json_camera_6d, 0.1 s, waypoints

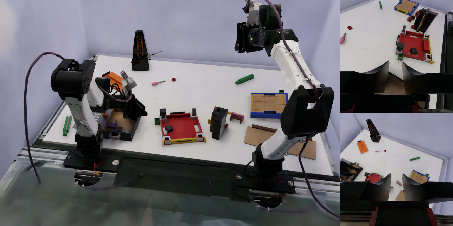R 258 -243 1114, -27 -27 92, 96 -19 22, 34. L -110 -16 1272, 93 -2 37, 32 53 -79, 39. Camera 863, 0 -77 -63
{"right": {"position": [0.258, -0.243, 1.114], "rotation": [-0.115, -0.943, -0.312, 0.956, -0.191, 0.224], "gripper": 0.034}, "left": {"position": [-0.110, -0.016, 1.272], "rotation": [0.182, -0.850, -0.494, 0.325, 0.527, -0.786], "gripper": 0.039}}

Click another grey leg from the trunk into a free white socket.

{"right": {"position": [0.258, -0.243, 1.114], "rotation": [-0.114, -0.945, -0.308, 0.955, -0.189, 0.227], "gripper": 0.035}, "left": {"position": [-0.116, -0.029, 1.265], "rotation": [0.092, -0.945, -0.315, 0.538, 0.313, -0.782], "gripper": 0.039}}
